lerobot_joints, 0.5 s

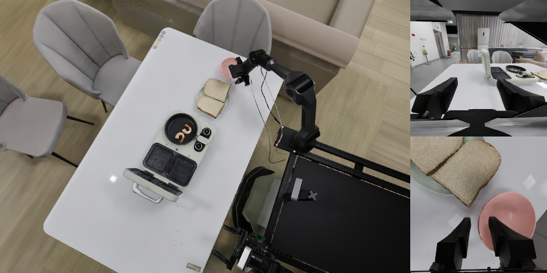R joints -27 120 -91 21 53 -86, 436 -464 55, 31 12 -94, 70 -70 15, 34. L joints 0 -1 3 5 4 -4, 184 286 193, 100 -3 -3, -3 -100 -4, 83. Camera 301 187 1202, 12 -24 -96, -90 -44 0
{"right_j1.pos": -26.9, "right_j2.pos": 120.2, "right_j3.pos": -91.0, "right_j4.pos": 20.5, "right_j5.pos": 53.0, "right_j6.pos": -85.8, "right_grip.pos": 41, "left_j1.pos": -0.3, "left_j2.pos": -1.3, "left_j3.pos": 3.2, "left_j4.pos": 4.7, "left_j5.pos": 4.0, "left_j6.pos": -4.0, "left_grip.pos": 100}

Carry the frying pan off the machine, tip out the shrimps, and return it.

{"right_j1.pos": -27.9, "right_j2.pos": 114.4, "right_j3.pos": -94.4, "right_j4.pos": 18.9, "right_j5.pos": 60.4, "right_j6.pos": -83.2, "right_grip.pos": 41, "left_j1.pos": -0.3, "left_j2.pos": -1.3, "left_j3.pos": 3.2, "left_j4.pos": 4.7, "left_j5.pos": 4.0, "left_j6.pos": -4.0, "left_grip.pos": 100}
